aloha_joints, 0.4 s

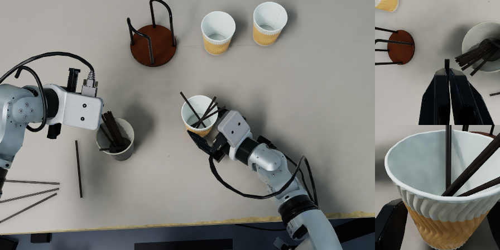R joints -41 -39 46 29 45 -7 26, 379 -44 39, 60 76 -26, 79 -62 0, 62. L joints -81 69 -58 16 -22 -2 -68, 359 147 182, 31 -51 -80, -88 17 -45, 3. Camera 65 -18 939, 32 0 -95, 1 -100 0
[-1.406, 1.209, -1.006, 0.283, -0.386, -0.043, -1.187, 0.03, -0.716, -0.678, 0.802, 0.512, 0.782, -0.119, 0.462, 0.76]

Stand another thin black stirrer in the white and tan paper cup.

[-1.403, 1.104, -0.944, 0.198, -0.527, 0.142, -1.012, 0.00, -0.716, -0.678, 0.802, 0.512, 0.782, -0.119, 0.462, 0.72]
